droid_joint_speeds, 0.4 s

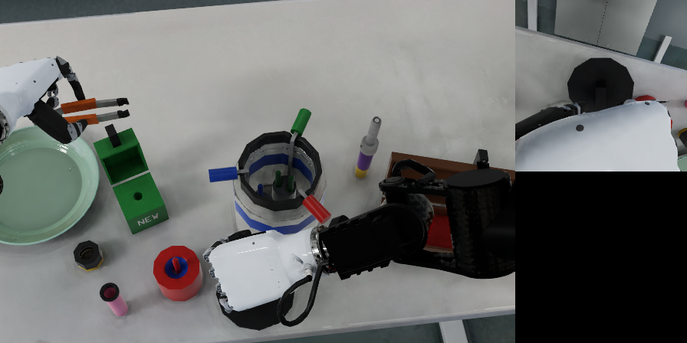R joints 85 -7 -23 73 -134 -18 15, 349 44 80, 10 3 -99, -27 96 1, 37, tips -27 114 187, -32 173 207, -38 125 157, -59 130 148, -79 136 140. L joints -48 28 -54 -59 102 -27 10, 564 253 179, 10 -55 -83, 99 8 7, 29, tips 10 115 196, 12 179 203, 23 127 151, 45 133 145, 66 138 140. Camera 82 64 888, 47 -4 -88, -8 -100 0

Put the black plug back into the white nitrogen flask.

[0.00, 0.00, 0.00, 0.00, 0.00, 0.00, 0.00, 0.55, 0.000, 0.000, 0.000, 0.000, 0.000, 0.000, 0.000, 0.000, 0.000, 0.000, 0.000, 0.000, 0.000, 0.000, 0.000, 0.29, 0.10, -0.16, 0.22, 0.19, 0.20, -0.14, 0.63, 0.000, 0.000, 0.000, 0.000, 0.000, 0.000, 0.000, 0.000, 0.000, 0.000, 0.000, 0.000, 0.000, 0.000, 0.000]
